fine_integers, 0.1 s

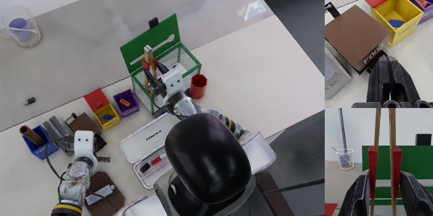R 345 -61 215, 99 13 5, 13 -99 0, 30. L 286 167 64, 66 -42 -62, -53 -85 1, 0. Camera -51 124 968, 34 -19 -92, -49 -87 0
34463,-6056,21546,-20959,-1349,-22146,2980,28564,16725,6439,25210,-7232,12218,0

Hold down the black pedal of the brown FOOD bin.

34492,-6135,20311,-21006,-1396,-22212,2604,28574,16726,6421,25221,-7211,12210,0
